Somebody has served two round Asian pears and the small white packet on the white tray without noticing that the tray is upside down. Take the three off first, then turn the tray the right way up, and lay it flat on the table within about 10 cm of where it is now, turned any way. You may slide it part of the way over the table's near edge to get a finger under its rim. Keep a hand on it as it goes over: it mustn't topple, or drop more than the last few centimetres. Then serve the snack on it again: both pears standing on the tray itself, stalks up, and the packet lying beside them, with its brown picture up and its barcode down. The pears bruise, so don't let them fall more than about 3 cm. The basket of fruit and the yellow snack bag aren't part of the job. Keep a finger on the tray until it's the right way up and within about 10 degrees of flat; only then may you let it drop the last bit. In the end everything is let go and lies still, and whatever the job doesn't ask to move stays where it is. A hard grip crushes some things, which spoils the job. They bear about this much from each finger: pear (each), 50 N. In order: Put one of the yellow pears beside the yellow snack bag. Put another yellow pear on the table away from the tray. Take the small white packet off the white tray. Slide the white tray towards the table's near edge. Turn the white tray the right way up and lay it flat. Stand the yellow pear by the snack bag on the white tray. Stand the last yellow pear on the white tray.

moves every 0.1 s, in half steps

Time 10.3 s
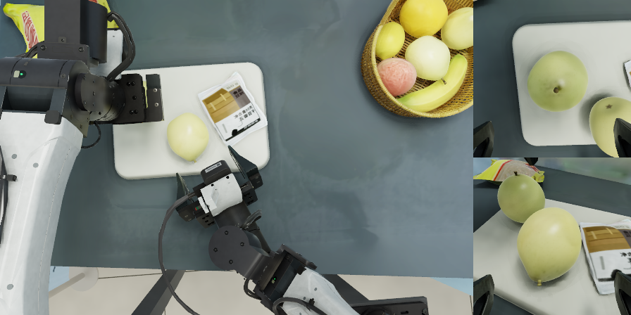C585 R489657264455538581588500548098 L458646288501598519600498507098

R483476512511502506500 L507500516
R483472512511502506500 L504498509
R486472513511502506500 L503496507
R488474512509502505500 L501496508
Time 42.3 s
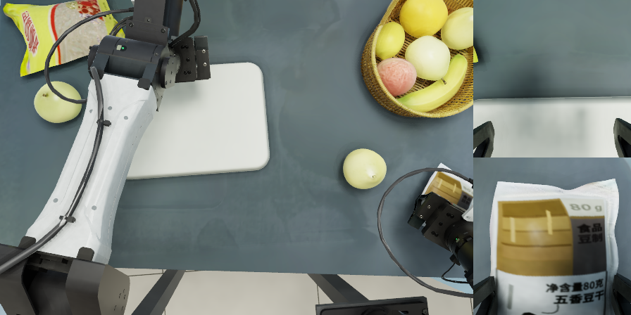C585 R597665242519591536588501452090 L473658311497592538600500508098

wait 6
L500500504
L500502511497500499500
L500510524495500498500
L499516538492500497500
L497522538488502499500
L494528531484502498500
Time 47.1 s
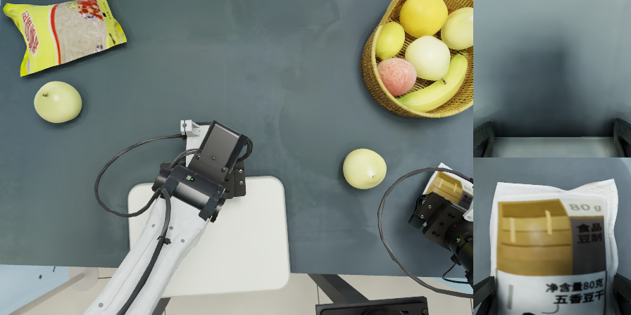C585 R598664242519591537588501452090 L489676259498599516600501507098

L501490469492498497500
L501484478492500497500
L501462488492500497500
L500440496492500497500
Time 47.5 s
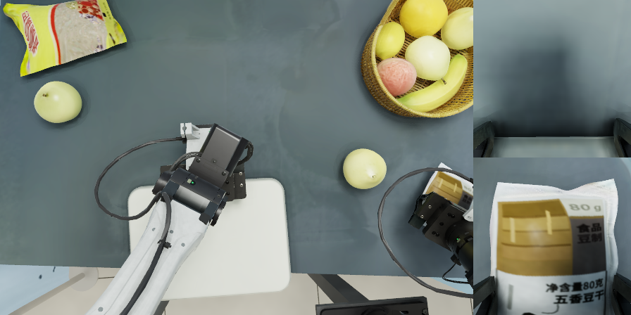C585 R598664242519591537588501452090 L489675258498599515600501507098

L501426497492500497500
L501420502496500495500
L498430486497504499495
L496438471499508503495
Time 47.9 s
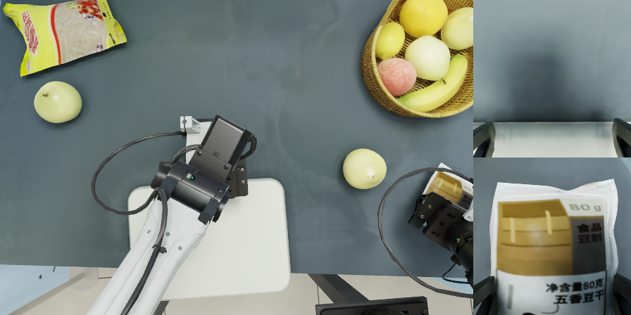C585 R598664242519591537588501452090 L489669259497599514600502507095

L491436451505516511490
L487432436511524519490
L479438419514530527490
L470448413515532533490
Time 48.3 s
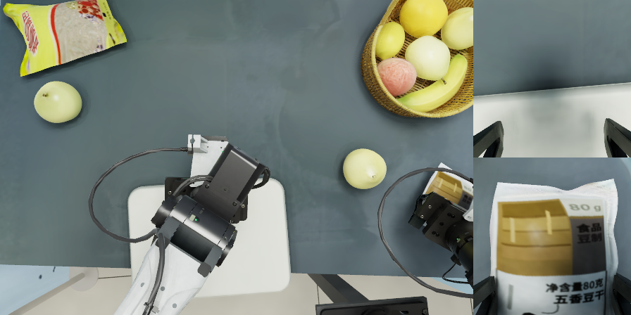C585 R598664242519591537588501452090 L490660251494597522600507496081

L464460415516532537490
L464464420519532538490
L464466424519532538490
L464466429522530539492
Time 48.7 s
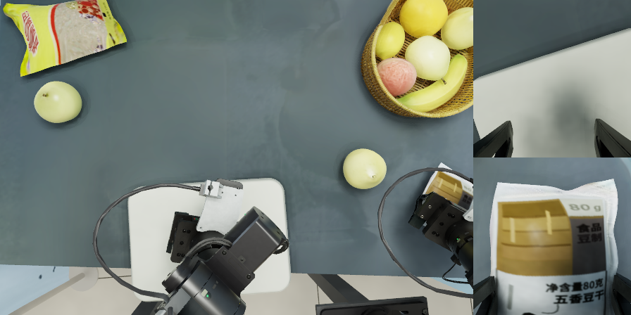C585 R598664242519591537588501452090 L489657238485593534595523479066

L465470432522528539500
L464472435522526539500
L463474438523524538500
L463472442526522539500
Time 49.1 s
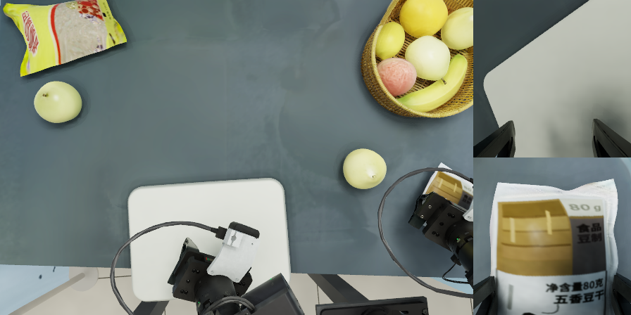C585 R598664242519591537588501452090 L490655227479586547585540465063

L464474444526522539500
L465474450528522538500
L464476455528522538500
L466478458529520540500
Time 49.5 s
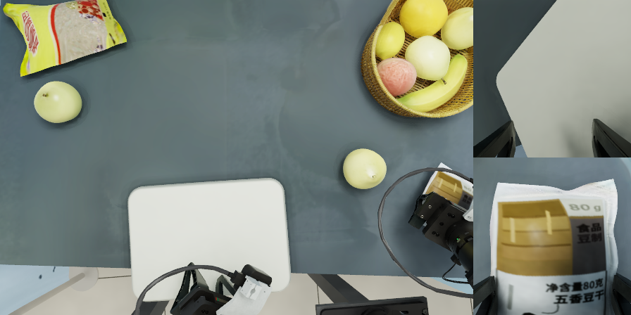C585 R598664242519591537588501452090 L491653217478577561572555457063

L469482461530520542500
L471482465530520542500
L468480482523512531500
L471476489524512529500
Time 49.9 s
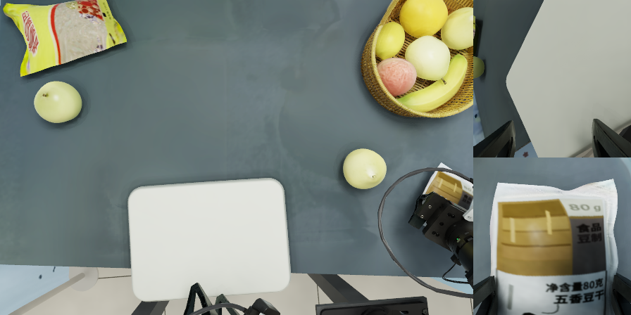C585 R598664242519591537588501452090 L492654210478567571559567455063

L474476492522512530500
L479480487524516533500
L476478495519510529500
L478476501518508525500
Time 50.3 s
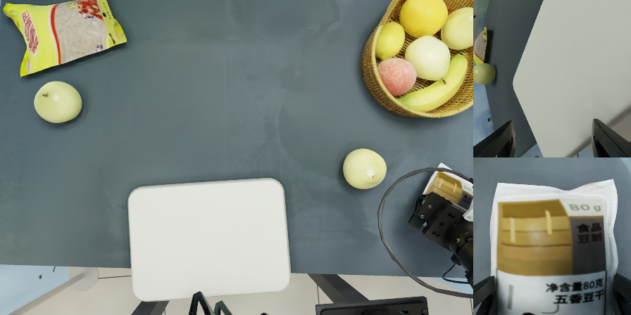C585 R598664242519591537588501452090 L492655206478561576550574456063

L479474503517508523500
L484476498519512527500
L485476496519514527500
L486474498519514529500
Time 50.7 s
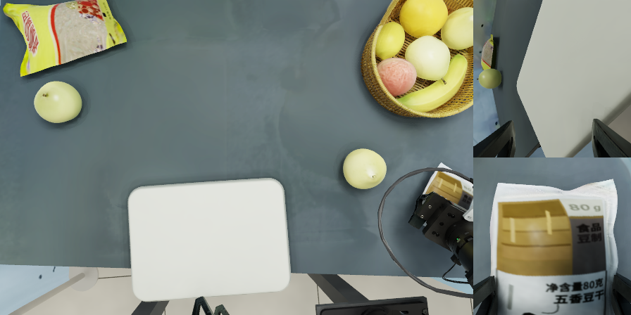C585 R598664242519591537588501452090 L493656204480556580544578456063

L484472503515508524500
L482470508513504520500
L483468510513502518500
L483468510510502517500
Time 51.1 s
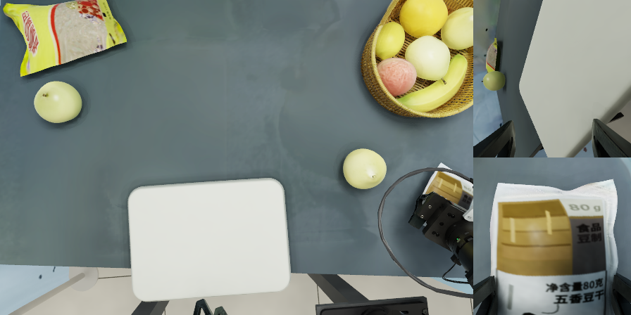C585 R598664242519591537588501452090 L493656204480554582542580457063

L483470510510502517500
L483470510510502517500
L484472509509502516500
L488476508507502515500
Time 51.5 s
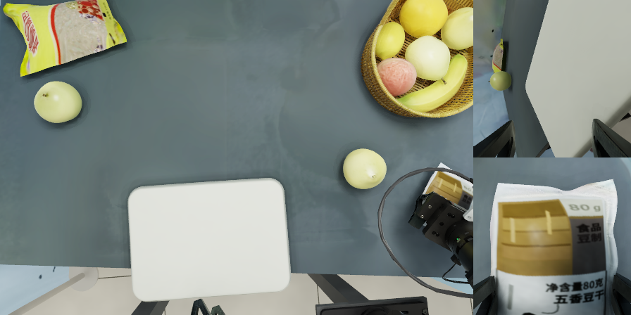C585 R598664242519591537588501452090 L492654204478551583538583459063

L491480504505502511500
L495486502503502507500
L496492502
hold
